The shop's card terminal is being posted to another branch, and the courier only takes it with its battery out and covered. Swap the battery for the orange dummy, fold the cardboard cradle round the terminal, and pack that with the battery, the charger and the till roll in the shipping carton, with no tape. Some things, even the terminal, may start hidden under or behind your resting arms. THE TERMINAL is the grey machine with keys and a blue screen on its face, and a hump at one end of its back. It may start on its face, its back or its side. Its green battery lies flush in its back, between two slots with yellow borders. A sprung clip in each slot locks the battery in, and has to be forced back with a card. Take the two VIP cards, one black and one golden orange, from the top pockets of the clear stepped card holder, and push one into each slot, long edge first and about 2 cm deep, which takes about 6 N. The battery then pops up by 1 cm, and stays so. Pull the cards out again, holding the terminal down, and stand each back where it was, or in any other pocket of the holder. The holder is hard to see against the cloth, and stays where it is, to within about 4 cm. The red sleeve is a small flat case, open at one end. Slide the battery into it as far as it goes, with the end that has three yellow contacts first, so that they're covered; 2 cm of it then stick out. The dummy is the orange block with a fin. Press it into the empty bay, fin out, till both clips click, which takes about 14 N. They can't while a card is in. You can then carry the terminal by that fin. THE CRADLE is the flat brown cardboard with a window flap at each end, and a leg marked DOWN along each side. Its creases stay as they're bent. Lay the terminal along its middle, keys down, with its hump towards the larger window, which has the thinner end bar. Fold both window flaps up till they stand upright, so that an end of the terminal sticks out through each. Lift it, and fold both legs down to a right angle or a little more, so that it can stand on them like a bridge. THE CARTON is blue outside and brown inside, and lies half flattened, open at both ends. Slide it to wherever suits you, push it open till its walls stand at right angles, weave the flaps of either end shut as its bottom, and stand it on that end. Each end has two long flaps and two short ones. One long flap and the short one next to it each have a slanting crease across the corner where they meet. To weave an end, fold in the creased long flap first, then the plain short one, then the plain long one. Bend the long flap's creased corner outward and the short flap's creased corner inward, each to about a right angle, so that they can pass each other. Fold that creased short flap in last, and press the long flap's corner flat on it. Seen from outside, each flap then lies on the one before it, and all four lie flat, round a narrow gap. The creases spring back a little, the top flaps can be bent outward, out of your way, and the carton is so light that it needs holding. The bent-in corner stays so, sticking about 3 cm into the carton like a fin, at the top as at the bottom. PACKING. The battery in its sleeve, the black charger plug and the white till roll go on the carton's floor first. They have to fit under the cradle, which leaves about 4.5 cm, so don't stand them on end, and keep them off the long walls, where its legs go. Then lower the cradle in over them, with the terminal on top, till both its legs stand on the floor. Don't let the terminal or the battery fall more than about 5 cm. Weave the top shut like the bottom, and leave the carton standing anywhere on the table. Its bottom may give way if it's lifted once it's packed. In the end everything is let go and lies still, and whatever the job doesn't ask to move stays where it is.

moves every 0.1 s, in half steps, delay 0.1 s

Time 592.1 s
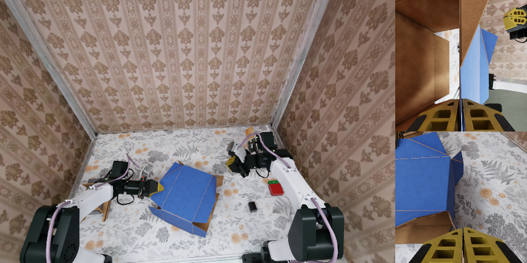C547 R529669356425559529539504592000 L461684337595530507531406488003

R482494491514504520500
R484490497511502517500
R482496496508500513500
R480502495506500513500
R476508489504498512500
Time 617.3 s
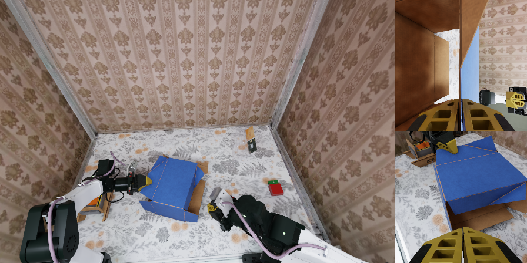C547 R508665309424547546552500585000 L447684345593530522532406493003

R500524460498504499500
R482550490502512501500
R466572499503512503500
R452570504504508508500
R443554511505508515500
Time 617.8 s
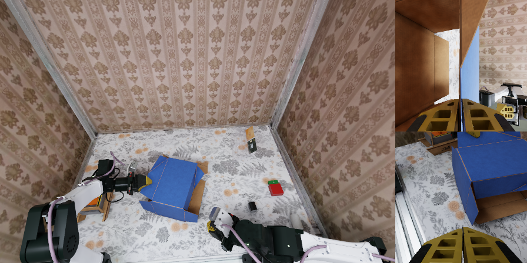C547 R506676298424550542547499588000 L447684345593530522532406493003

R437544516506508519500
R449516512506504519500
R447512513505504521500
R442514513505502523500
R442530513505502521500
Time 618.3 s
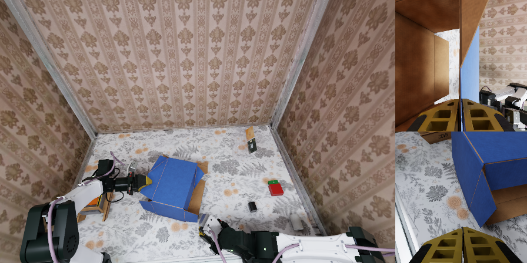C547 R499690299425549544549498587000 L447684345593530522532406493003

R451522512504500518500
R455506512505500521500
R455488514506500525500
R457492512505500521500
R468500512503500516500
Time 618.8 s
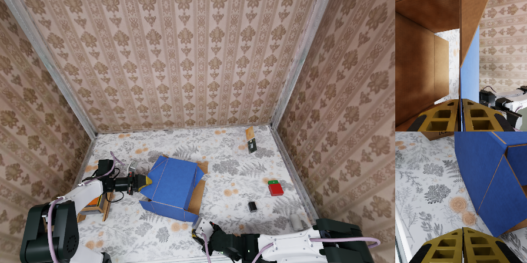C547 R492700300424548544549498587000 L447684345593530522532406493003

R473496511504500514500
R477494511504500512500
R480498510503500510500
R484502509504500508500
R485506512502500507500
